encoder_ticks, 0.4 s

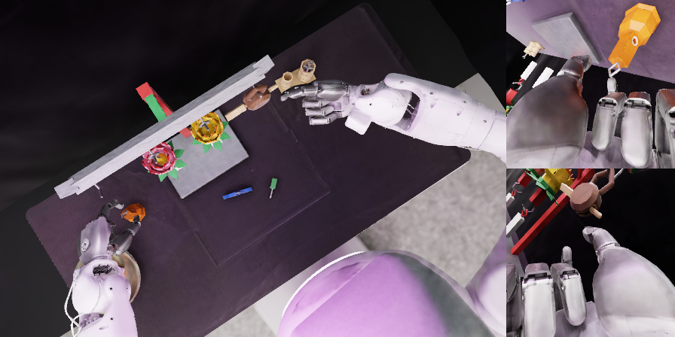R joints 75 -69 5 97 30 -1 -17, 510 -171 265, 35 89 30, -26 -21 94, 31, tips -52 -74 196, -49 -114 197, -27 -77 97, -7 -80 91, 11 -88 81. L joints 63 -63 13 77 -77 -1 1, 531 311 106, 15 -51 -85, 94 34 -3, 41, tips -52 70 195, -50 119 195, -27 77 97, -6 80 92, 12 87 83. Camera 379 24 1045, 6 -5 -100, -58 -81 0
2898,1266,2107,3155,2385,2039,1856,31,-52,-74,196,-49,-114,197,-27,-77,97,-7,-80,91,11,-88,81,2762,1330,2193,2929,1171,2042,2061,41,-52,70,195,-50,119,195,-27,77,97,-6,80,92,12,87,83

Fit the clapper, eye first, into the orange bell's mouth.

2908,1269,2099,3139,2322,2040,1861,31,-52,-73,196,-49,-115,197,-27,-77,97,-7,-80,91,11,-88,81,2768,1335,2188,2911,1148,2036,2055,44,-52,70,195,-50,119,195,-27,77,97,-6,80,92,12,87,83
